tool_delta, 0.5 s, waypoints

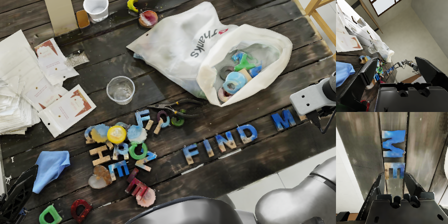R 345 671 232, -7 100 -4, -34 1 94, 41. L -251 543 57, 53 -12 84, 35 -87 -35, 81. Camera 701, 0 95 32, 100 0 0

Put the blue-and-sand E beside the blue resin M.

R492497496499498502459 L500500500500500500501
